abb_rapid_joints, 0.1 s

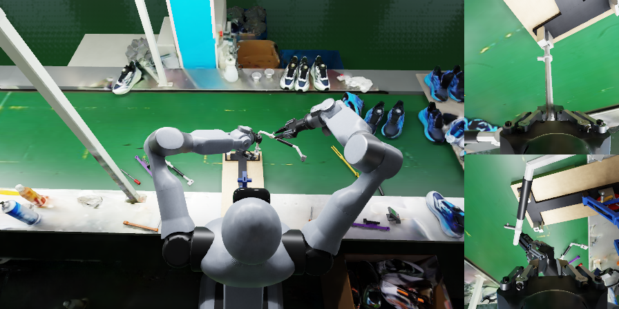R joints -94 -69 32 85 -66 -10 57, 547 -143 356, 16 66 -73, -97 24 0, 29. L joints 128 74 -82 -90 44 -10 27, 644 -74 218, 62 -34 -71, 49 87 1, 12. Camera -192 33 1330, 54 2 -84, 3 -100 -1
T_ROB_R: MoveAbsJ [-94.3,-69.2,32.1,85.5,-66.2,-10.2,57.0], vmax, fine, tool0;
T_ROB_R: g_MoveTo 28.8;
T_ROB_L: MoveAbsJ [128.0,73.5,-81.9,-90.5,44.4,-10.2,26.6], vmax, fine, tool0;
T_ROB_L: g_MoveTo 11.9;

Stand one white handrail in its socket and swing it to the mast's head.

T_ROB_R: g_MoveTo 28.9;
T_ROB_L: MoveAbsJ [129.1,73.0,-82.8,-90.2,45.1,-10.4,27.1], vmax, fine, tool0;
T_ROB_L: g_MoveTo 0.0;
